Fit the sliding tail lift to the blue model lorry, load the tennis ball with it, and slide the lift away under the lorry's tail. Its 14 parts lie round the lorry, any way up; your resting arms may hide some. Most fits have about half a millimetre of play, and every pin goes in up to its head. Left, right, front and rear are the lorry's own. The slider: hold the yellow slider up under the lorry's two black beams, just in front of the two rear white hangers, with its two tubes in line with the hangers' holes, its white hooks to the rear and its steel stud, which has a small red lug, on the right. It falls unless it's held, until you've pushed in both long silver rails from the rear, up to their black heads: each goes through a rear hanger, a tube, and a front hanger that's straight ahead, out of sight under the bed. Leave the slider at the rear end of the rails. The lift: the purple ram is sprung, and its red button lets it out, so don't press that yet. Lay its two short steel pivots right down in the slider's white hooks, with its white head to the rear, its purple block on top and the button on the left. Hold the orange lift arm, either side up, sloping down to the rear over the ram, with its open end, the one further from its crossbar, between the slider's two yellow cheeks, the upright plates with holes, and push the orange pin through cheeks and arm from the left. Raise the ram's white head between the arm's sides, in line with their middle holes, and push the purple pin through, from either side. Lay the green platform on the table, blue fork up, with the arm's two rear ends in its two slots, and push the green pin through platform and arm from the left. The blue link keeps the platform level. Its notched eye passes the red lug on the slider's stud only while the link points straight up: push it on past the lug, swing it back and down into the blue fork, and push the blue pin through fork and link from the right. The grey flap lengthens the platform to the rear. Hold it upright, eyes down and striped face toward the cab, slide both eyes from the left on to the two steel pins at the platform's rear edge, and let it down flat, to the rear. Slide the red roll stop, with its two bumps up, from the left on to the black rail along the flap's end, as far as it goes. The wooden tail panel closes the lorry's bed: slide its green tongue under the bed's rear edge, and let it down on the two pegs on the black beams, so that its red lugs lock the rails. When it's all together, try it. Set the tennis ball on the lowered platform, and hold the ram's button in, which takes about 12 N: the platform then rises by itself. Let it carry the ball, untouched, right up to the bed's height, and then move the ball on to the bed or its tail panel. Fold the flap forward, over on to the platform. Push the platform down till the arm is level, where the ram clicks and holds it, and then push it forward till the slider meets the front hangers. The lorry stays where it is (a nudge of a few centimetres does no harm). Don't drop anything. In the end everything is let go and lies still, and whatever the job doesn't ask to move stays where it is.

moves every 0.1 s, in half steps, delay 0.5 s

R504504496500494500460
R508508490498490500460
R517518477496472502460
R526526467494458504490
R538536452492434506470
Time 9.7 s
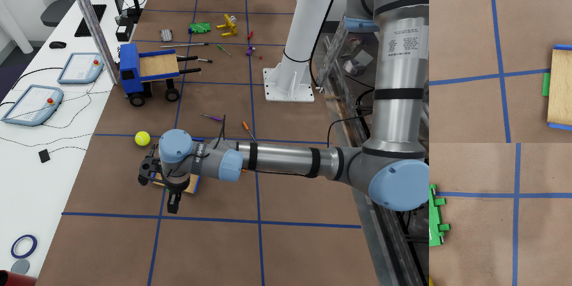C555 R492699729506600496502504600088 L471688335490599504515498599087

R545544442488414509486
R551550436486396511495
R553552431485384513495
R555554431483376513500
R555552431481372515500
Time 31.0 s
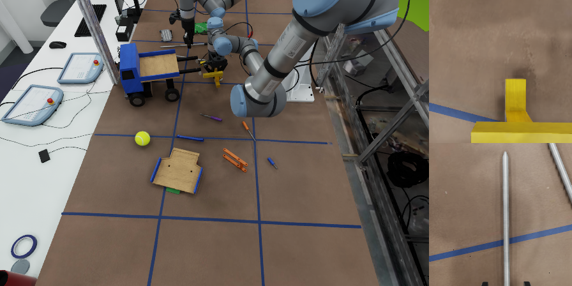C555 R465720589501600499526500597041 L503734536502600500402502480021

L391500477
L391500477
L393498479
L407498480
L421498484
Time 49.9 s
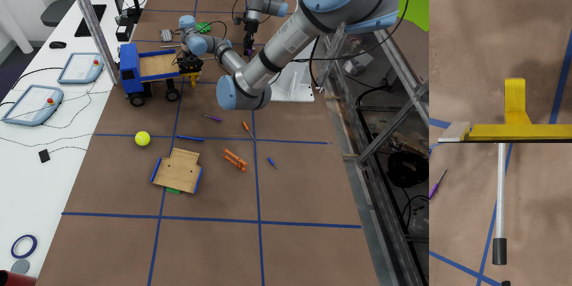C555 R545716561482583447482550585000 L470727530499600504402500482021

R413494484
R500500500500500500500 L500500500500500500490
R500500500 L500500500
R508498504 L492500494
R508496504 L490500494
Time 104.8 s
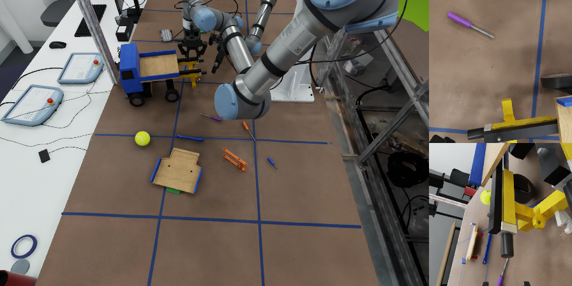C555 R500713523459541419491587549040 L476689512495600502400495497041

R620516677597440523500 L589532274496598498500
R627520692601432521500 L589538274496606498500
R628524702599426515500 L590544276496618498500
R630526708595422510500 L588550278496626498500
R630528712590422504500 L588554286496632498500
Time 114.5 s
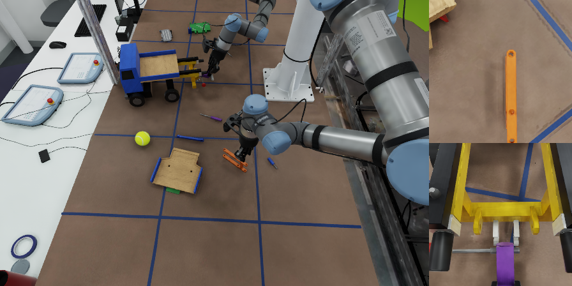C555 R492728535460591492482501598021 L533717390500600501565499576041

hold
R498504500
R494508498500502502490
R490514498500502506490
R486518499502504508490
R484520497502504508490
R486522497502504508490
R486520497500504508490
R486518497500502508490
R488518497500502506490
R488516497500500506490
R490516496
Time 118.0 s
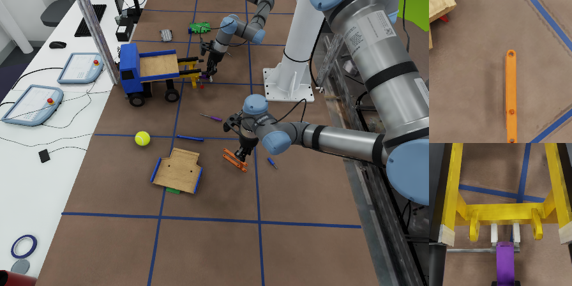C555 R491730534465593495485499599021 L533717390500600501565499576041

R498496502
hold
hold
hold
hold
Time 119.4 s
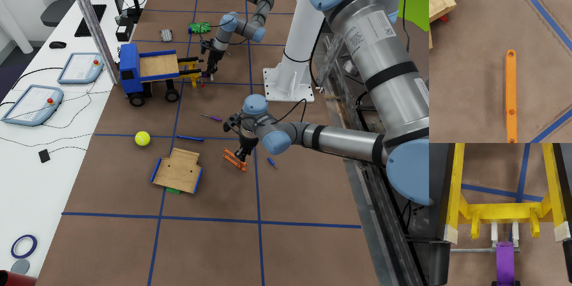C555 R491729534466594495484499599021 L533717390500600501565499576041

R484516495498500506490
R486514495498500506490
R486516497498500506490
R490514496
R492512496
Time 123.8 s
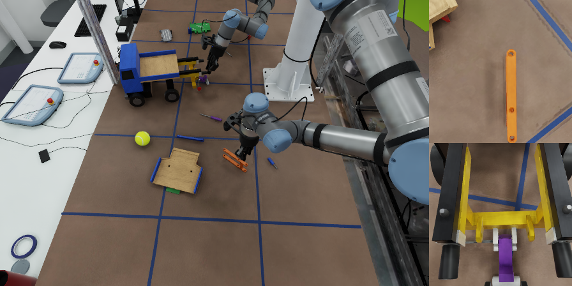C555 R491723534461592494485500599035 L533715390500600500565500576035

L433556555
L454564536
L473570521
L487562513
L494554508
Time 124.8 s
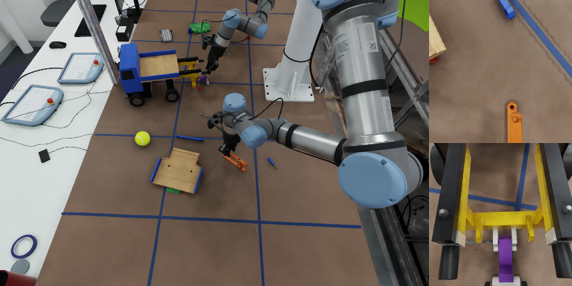C555 R491723534461592494485500599035 L519728402501600501565499576035

hold
hold
hold
hold
R508494496498500500540 L500500500502500500464
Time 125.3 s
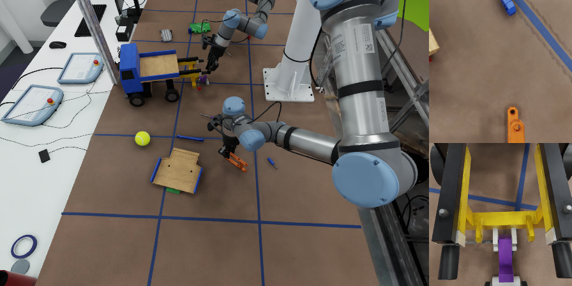C555 R491723534461592494485500599035 L518732403501600501565499576035

R514488493496498498540 L500500500502500500464
R531470483490498496540 L500500500502500500464
R549456476484498495540
R574434462471496489530 L500500498500498500476
R596414451461494486514 L500500496500498500486
R617392440449490480505 L500490496498498500486
R635376432439486475505 L500480496498500500486
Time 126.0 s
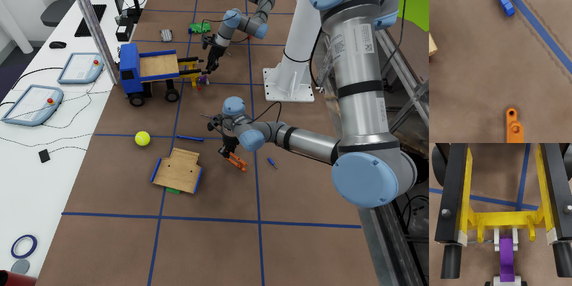C555 R492722534461592493484500599042 L518732403501600501566499576030

R649362425430482469500 L498456498500500502490
R656354421426478467500 L498432502
R654354421428476465500 L499410524510498508490
R653356425430474467500 L500394546517496513490
R639368431441476471500 L504384588527492517490
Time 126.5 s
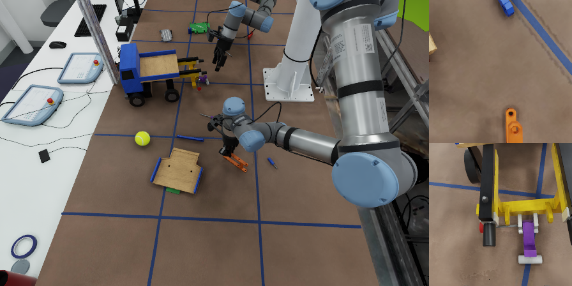C555 R503711527467592478482517597079 L519732403501600502565498576014

R629380440449478474500 L506376626535490520490
R608398451461482480500 L507376658539488520490
R592414458469484483500 L511378682543486520490
R571436469479488489500 L515384698545486516490
R553452477486492493500 L516388707547486514490
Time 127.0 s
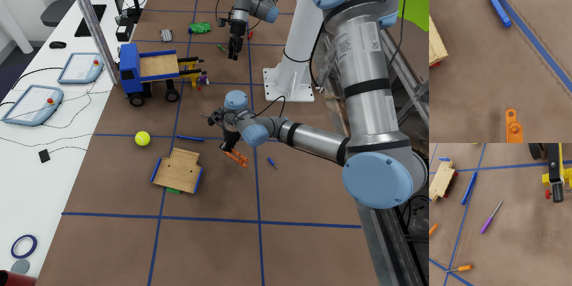C555 R525690515486581443479554581080 L519722405498600505564498576014

R533468484492494494500 L516390713547486510490
R522480491494498498500 L518392715548486508490
R512488495 L518394717548484504490
R506494498 L518396717546486502490
R502496500 L518396713546486500490
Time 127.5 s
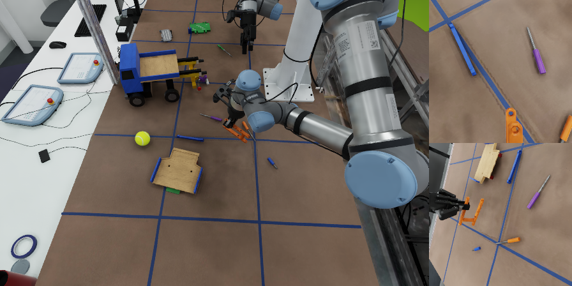C555 R541676507500568427478571567080 L519704428487596524560489579014

L520398707544486498490
L519404689540488496490
L518412673534490496490
L515424645528492497490
L512434624522494497490
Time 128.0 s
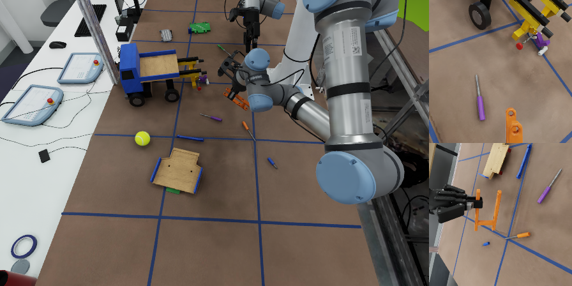C555 R544673506501566425478574564080 L521688459481587545554471579014

L510448594518496497490
L509460570512496497490
L506474546508498498490
L505484528
L505490516
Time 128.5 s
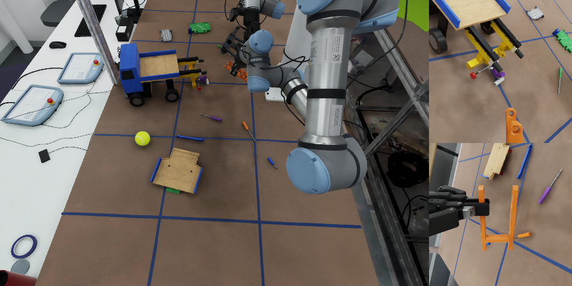C555 R544672506501566425478574564080 L523675486479577560549456575014

L504494510
L504496506
L504498506
L504498504
L502498502
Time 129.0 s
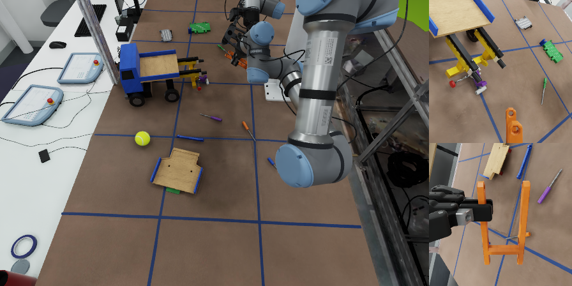C555 R544672506501566425478574564080 L524669496479574564547450573014

hold
hold
hold
hold
R494504492
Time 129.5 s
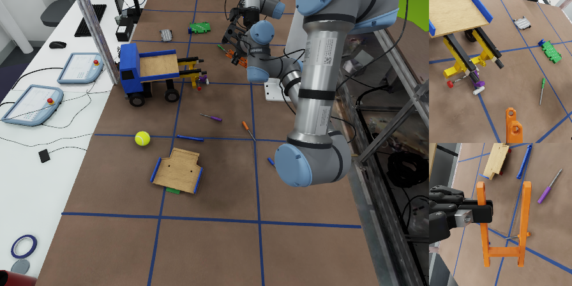C555 R544672506501566425478574564080 L525669497479574564547450573014

R489506486
R475512471498498498500
R460518458
R464526450
R469534443498498498500
R481538443
R489542444
R496536452
R500532460
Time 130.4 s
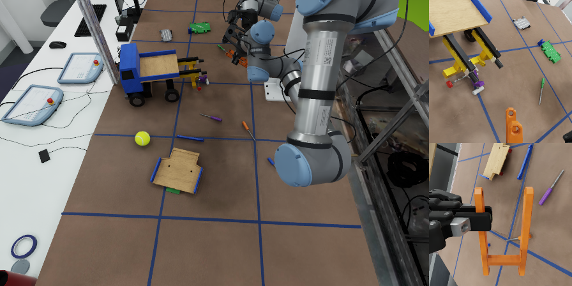C555 R542674503502565424478574564080 L525669497479574564547450573014

R503522472
R503512482
R502506490
R502502494
hold
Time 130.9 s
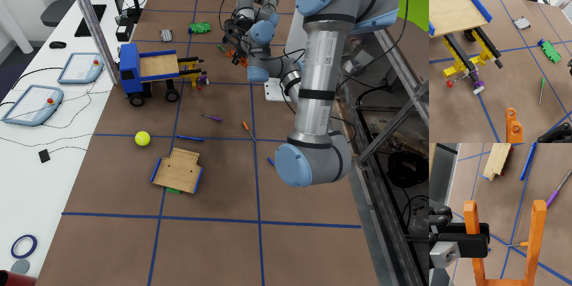C555 R538680495503565424478575563080 L525669497479574564547450573014

hold
R502500500498500500460
R502500500498500500460
R500500500500500500460
hold
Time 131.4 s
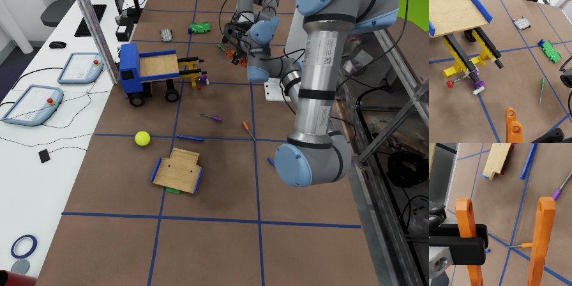C555 R538682492503565424478575563080 L525669497479574564547450573014

R500502502500500500460
R500502502500500500460
R500502502500500500460
R500502502500500500460
hold
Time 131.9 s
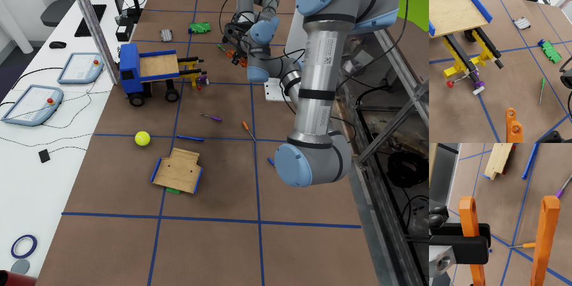C555 R539681492503564424478575562063 L525669497479574564547450573014

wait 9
L500500500500500500520
L500500500500500500520
L500500500500500500520
L500500500500500500520
L500500500500500500516
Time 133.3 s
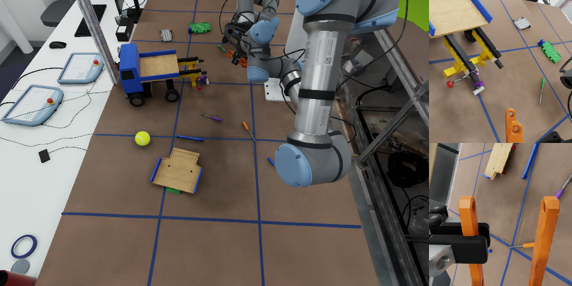C555 R539681492503564423478575562061 L525669497479574564547450573014

hold
hold
hold
hold
hold
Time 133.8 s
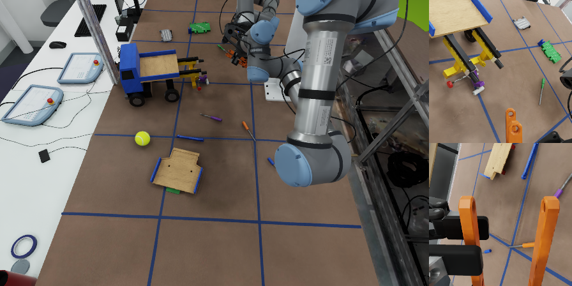C555 R539682492503564424478575562061 L525669497479574564547450573034

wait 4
L504492494
L505484488
L511466471
L516450455
L517436443500498498500
L521428435498496496500
L519442435489476478500
L519456437478456461500
R498500510502500500490 L517488443469434447500
R497500520 L516514449463418438500
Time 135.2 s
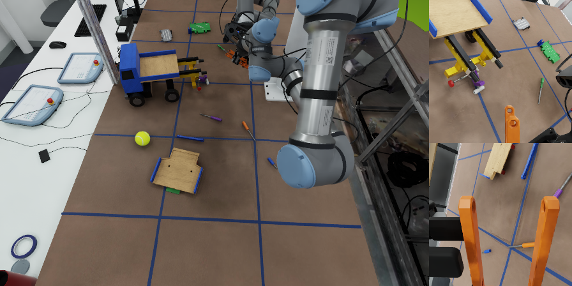C555 R539682492503564424478575562061 L526666494479574564547450573034

R492500548508500504490 L516540453459408436500
R485500575512500505490 L514560457455400436500
R479502615520500509490 L512578459451396442500
R475504647527502511490 L512590463449392446500
R470506682537502512490 L514604467446390452500
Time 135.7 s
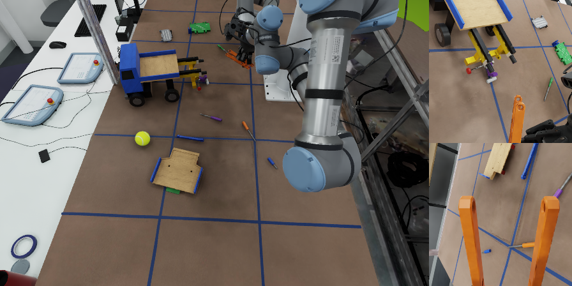C555 R539682492503565424478575563061 L528659485480581555528451582034

R468506706543502512490 L515612469444388459500
R464506722549504512490 L515620471440388467500
R463506732553504512490 L515626471439388473500
R463506738555504509490 L513632473435388481500
R463506740556504507490 L513638473433388485500
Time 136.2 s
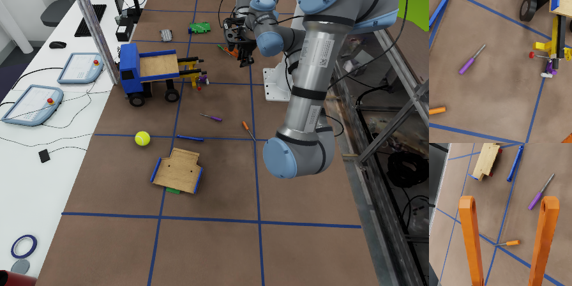C555 R537682505501570429476569568061 L530668479488596525468472591034

R463504740558506503490 L513644473430388493500
R465504740556506501490 L513648473428390499500
R465504740554508497490 L515650473426394505500
R465504740552508494490 L515652473424400512500
R467502736548508492490 L515642473429410515500
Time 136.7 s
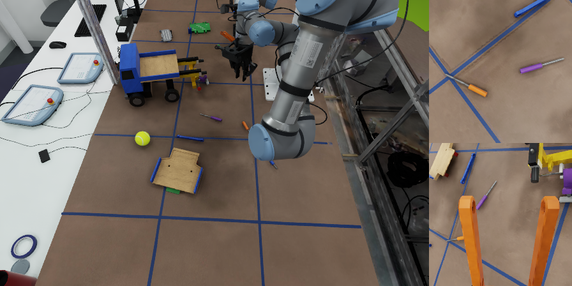C555 R531684538495586449474548584061 L531687474501600491420506559034

R467502732544510490490 L515632475431420517500
R470502714538508490490 L513612477441436517500
R473502697532508491490 L513596479451448514500
R478502667524506491490 L511574483463462512500
R481500641518506493490 L509556488472472509500
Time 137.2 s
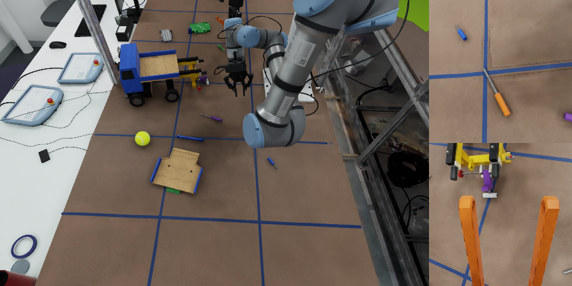C555 R526685570493596473476524594061 L532707470515592463402519507034

R487500605514504493490 L508538494482482507500
R490498579510504496490 L506522496488490505500
R494498550506502498490 L506512500494494502500
R495498530 L504506500
R499500516 L504504502
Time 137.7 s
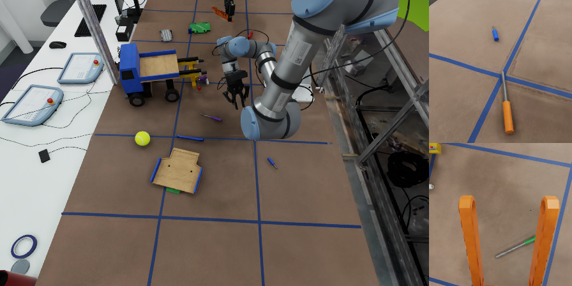C555 R521686605498600495481504598061 L534725466526577442406505465034

R498498508 L504502502
R500498504 L504502502
hold
hold
hold
